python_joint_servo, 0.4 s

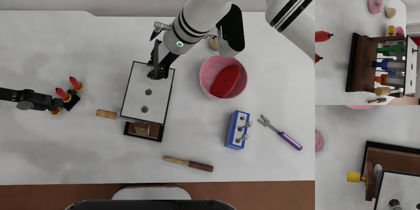R joints 78 93 -125 -53 89 78 136, 396 -2 227, 0 34 -94, -100 -1 0, 24. L joints -30 -76 109 34 -125 -98 27, 305 226 228, -2 -84 -54, -1 -54 84, 39. Camera 149 3 782, 27 -3 -96, -1 -100 3
right.servo_j([1.359, 1.624, -2.175, -0.932, 1.555, 1.365, 2.376])
right.gripper.move(0.024)
left.servo_j([-0.532, -1.321, 1.904, 0.597, -2.176, -1.705, 0.480])
left.gripper.move(0.039)

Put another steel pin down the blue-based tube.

right.servo_j([1.378, 1.591, -2.158, -0.951, 1.572, 1.401, 2.392])
right.gripper.move(0.026)
left.gripper.move(0.038)
